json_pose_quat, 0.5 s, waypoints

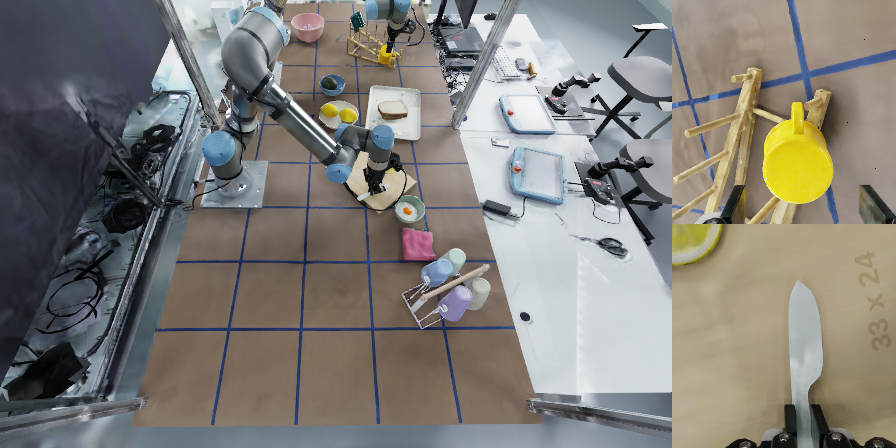R 578 -421 29, -1 0 -100, 47 -88 -1, 14. L 709 435 148, 0 51 -86, -21 -84 -50, 78. Camera 423 -1126 1010, 1 49 -87, 100 0 1
{"right": {"position": [0.578, -0.421, 0.029], "rotation": [0.002, -0.970, -0.243, 0.004], "gripper": 0.014}, "left": {"position": [0.709, 0.435, 0.148], "rotation": [0.263, -0.959, 0.100, 0.027], "gripper": 0.078}}

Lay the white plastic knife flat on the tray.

{"right": {"position": [0.578, -0.421, 0.053], "rotation": [0.002, -0.970, -0.243, 0.002], "gripper": 0.000}, "left": {"rotation": [0.263, -0.959, 0.099, 0.027]}}
